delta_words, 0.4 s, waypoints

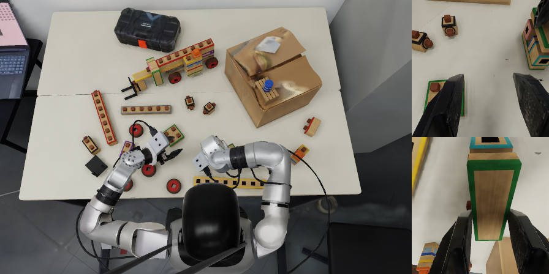R 49 959 264, 24 96 14, -53 0 85, 31. L -111 921 285, 73 49 47, 54 0 -84, 45. Camera 1034, -1 95 32, 100 1 0

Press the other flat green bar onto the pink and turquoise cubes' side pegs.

R right 1 down 3 near 2 tipaway 0 close 31 L right 0 tipaway 0 open 2
